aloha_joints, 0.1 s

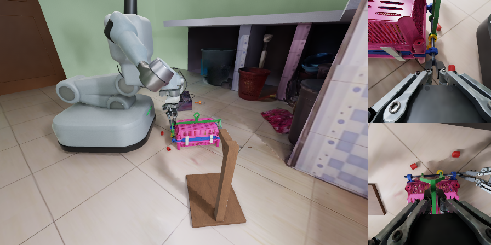R joints -11 47 -70 117 -49 15 -73, 238 -109 166, 0 0 -100, -16 99 0, 11. L joints 73 -54 11 -97 6 17 39, 203 -5 80, 5 -68 -74, -98 -16 9, 8. Camera 328 -1060 712, -2 87 -49, 100 3 0
[1.268, -0.946, 0.197, -1.698, 0.112, 0.292, 0.687, 0.08, -0.195, 0.824, -1.220, 2.037, -0.847, 0.264, -1.277, 0.11]

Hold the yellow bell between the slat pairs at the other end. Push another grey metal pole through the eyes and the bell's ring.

[1.257, -0.963, 0.206, -1.692, 0.118, 0.303, 0.687, 0.00, -0.194, 0.824, -1.221, 2.037, -0.847, 0.263, -1.276, 0.00]
